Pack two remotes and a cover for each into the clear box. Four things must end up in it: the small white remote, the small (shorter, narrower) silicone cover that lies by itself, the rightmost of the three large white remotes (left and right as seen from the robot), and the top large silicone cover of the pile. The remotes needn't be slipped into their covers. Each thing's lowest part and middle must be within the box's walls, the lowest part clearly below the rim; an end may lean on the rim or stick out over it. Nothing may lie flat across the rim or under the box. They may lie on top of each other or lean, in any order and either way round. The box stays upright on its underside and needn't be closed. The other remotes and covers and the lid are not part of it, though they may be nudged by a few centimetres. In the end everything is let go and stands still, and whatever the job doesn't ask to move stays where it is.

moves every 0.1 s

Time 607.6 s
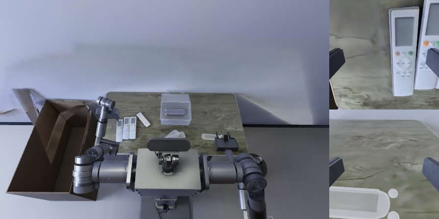C558 R614822396503536593600499498080e621798245 L402819419501600505600499501080e395798360

L502501501e501500500
R500497501 L505502504500496500500e502499502
R500497501 L514503507500493500500e506498504
L522505510500492501500e510498505
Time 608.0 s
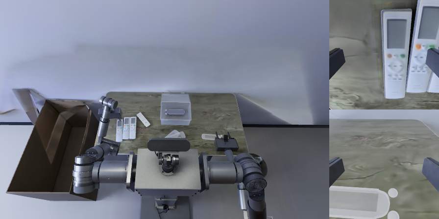C558 R614822396503536593600499498080e621798245 L407820421500600505600499507080e398798361

L529507511500491501500e513497507
L536508511500489501500e515496507
L540509511500488501500e518495508
L543509511500487501500e520495508
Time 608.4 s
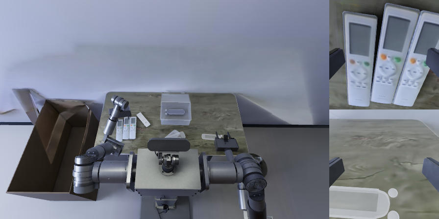C558 R614822396503536593600499498080e621798245 L424824425498600504597501525080e405797364

L546508510501487501500e521494508
L547507508502487502500e521494508
L546507507502486502500e521493507
L544507506503487502500e521493506
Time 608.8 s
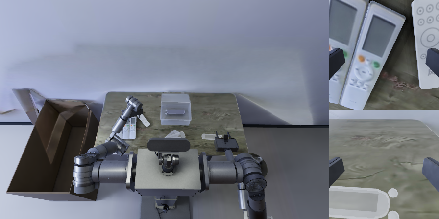C558 R614822396503536593600499498080e621798245 L444828428495600506589502545080e414794367

L541505504504488502500e519493505
L537504503504489501500e517494505
L531503503504491501500e515494504
L524503502503492501500e513494504
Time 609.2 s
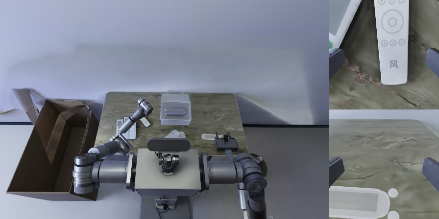C558 R614822396503536593600499498080e621798245 L460830429492599510581501558080e421792369

L517502502502494501500e509495503
L509500502502497501500e505497502
L501500503e501499501
L498500503
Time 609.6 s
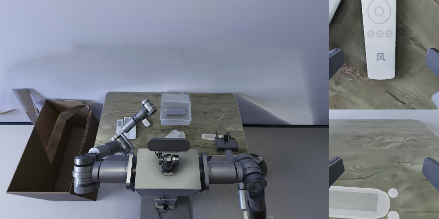C558 R614822396503536593600499498080e621798245 L465830429491599511580501561080e423791369

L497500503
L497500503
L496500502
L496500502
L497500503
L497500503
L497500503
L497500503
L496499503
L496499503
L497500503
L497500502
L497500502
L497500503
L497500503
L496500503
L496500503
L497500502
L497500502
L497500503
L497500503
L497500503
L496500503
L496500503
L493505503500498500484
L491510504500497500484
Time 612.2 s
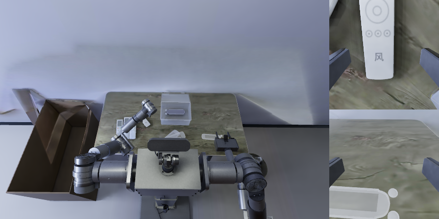C558 R614822396503536593600499498080e621798245 L465831430491599511579500561067e423791369

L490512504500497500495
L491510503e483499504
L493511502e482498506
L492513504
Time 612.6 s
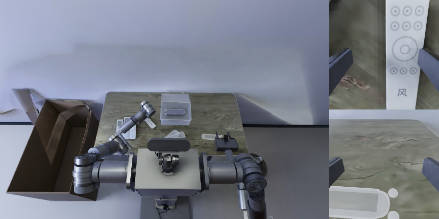C558 R614822396503536593600499498080e621798245 L463836430492599511578500562064e419792369

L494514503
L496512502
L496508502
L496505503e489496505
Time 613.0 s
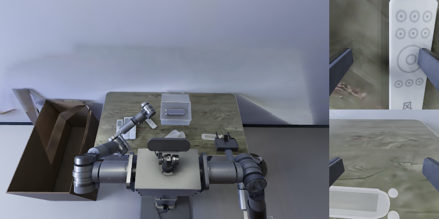C558 R614822396503536593600499498080e621798245 L464839429492599511579500561064e418792369

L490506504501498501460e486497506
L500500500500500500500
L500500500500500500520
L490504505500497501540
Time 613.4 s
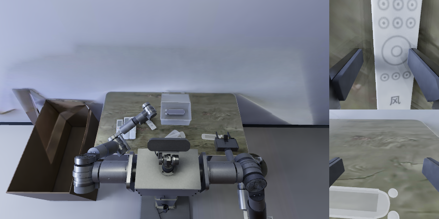C558 R614822396503536593600499498080e621798245 L467839428494599511580498561054e418792369

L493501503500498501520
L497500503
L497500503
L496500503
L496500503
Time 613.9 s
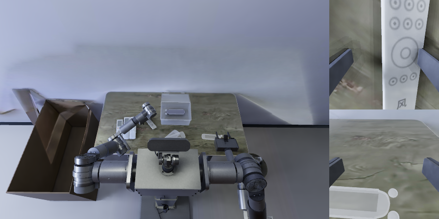C558 R614822396503536593600499498080e621798245 L466840428493599511579499561064e418792369

L497491503
L497482503
L502481506494499495500
L504483510488499490500e497476522
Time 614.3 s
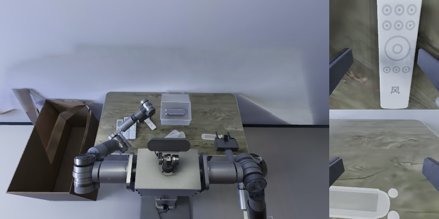C558 R614822396503536593600499498080e621798245 L467835428498600503579500561064e418788372

L504483513487498489500e495471525
L504483514486498490500
L500489510493499495500
L498495506
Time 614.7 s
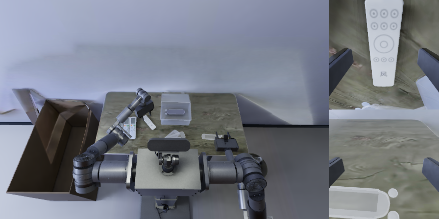C558 R614822396503536593600499498080e621798245 L468829432509599489578500563064e418779380

L498500502
L498500502
L498500502
L499500502
L499500502
L498500502
L498500502
L498500501
hold
L499506500
L498511499
L497513498
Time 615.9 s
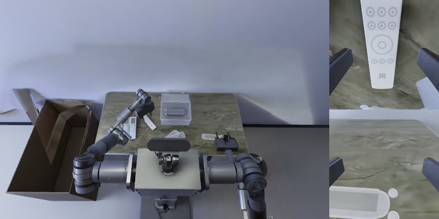C558 R614822396503536593600499498080e621798245 L468832432510599489578499562064e417780379

L497511498e490501500
L498512499e490499502
L497513501
L498514500
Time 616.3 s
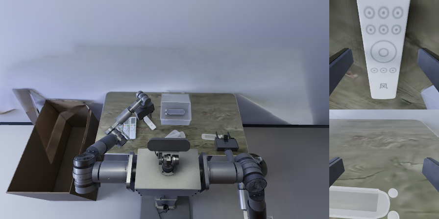C558 R614822396503536593600499498080e621798245 L468837432510599489578499562064e415781379

L499512500
L499508500
L499506500
L499503500500499500460e494497503
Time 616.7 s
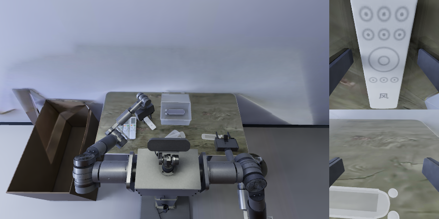C558 R614822396503536593600499498080e621798245 L468841431510599489578500563054e415782378

L499501501499499500460e494496504
L497501501500500500460
L499499501501500500460
L499500501500500500460
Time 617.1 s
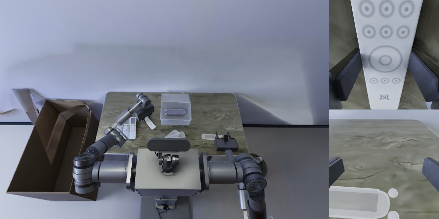C558 R614822396503536593600499498080e621798245 L468841432510599489578500563042e413781379

L499500501500500500460
L499478501
L500457500
L500449503
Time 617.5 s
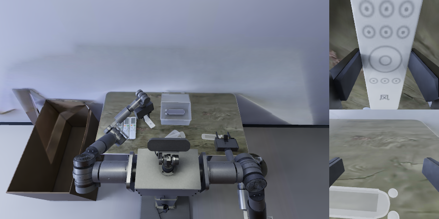C558 R614822396503536593600499498080e621798245 L466830431508599488578501563042e414778381

L500449503
L515451504501492500490
L529452506501484500490
L539455505501483499490e524469513
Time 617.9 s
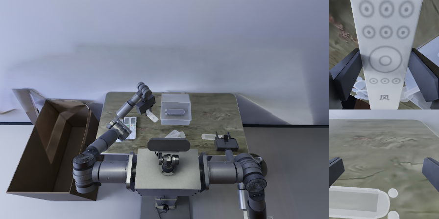C558 R614822396503536593600499498080e621798245 L474810432510599490567501575042e421769386

L543459505501483499490e524466513
L542462507501483500490
L546464506501483499490
L528478502500491499490
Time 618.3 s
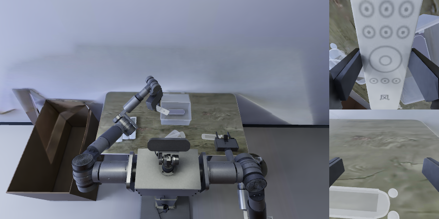C558 R614822396503536593600499498080e621798245 L491796435513599493547500589042e432757389

L509492500e501490503
Le495496503
L497500502
hold
